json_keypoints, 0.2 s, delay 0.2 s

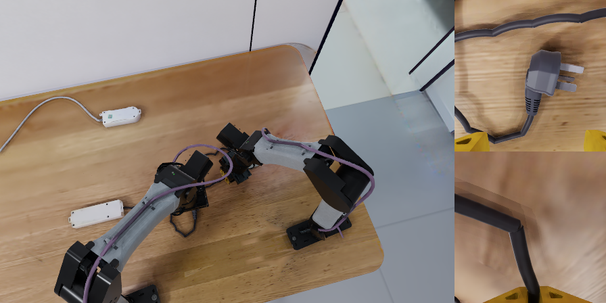R 256 -101 36, 0 40 -92, -98 -20 -8, 5. L 204 35 96, 1 -2 -100, -14 -99 1, 50. Camera 8 -5 942, 34 -13 -93, -36 -93 0
{"right": {"points": [256.3, -148.9, 145.9, 268.2, -98.2, 37.0, 243.6, -103.3, 34.9]}, "left": {"points": [201.9, 37.3, 215.6, 198.6, 1.0, 96.1, 208.4, 70.0, 95.1]}}

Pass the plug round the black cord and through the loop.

{"right": {"points": [255.9, -134.7, 197.0, 264.5, -94.0, 84.0, 245.0, -98.1, 82.8]}, "left": {"points": [252.9, 106.9, 230.7, 271.2, 107.2, 107.1, 242.8, 169.0, 122.7]}}
